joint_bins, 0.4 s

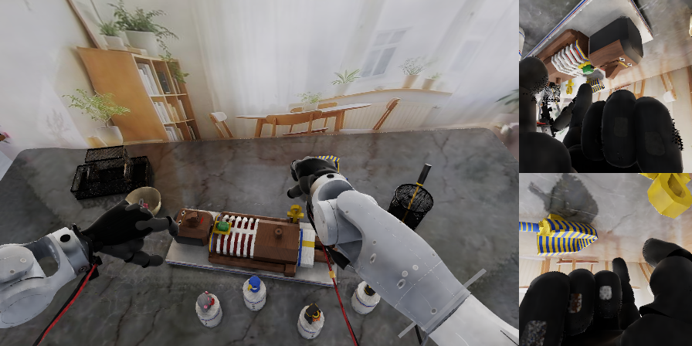R joints -65 -65 48 -85 -56 25 16, 578 -101 114, 25 54 -80, -94 35 -6, 30, tips -16 -131 216, -3 -162 200, -6 -114 116, 1 -118 100, 4 -112 83. L joints 64 -15 -26 -107 35 -7 19, 395 182 151, -13 -56 -82, 94 -34 8, 43, tips -24 141 199, -14 189 192, -14 134 98, -5 130 90, 3 129 80. Camera 93 -19 711, 66 1 -75, -1 -100 -2

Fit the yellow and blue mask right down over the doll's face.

136 134 133 150 145 114 115 99 126 129 129 127 126 129 128 128 128 128 128 128 128 128 128 128 128 128 128 128 128 128 117 128 128 128 128 128 128 128 128 128 128 128 128 128 128 128
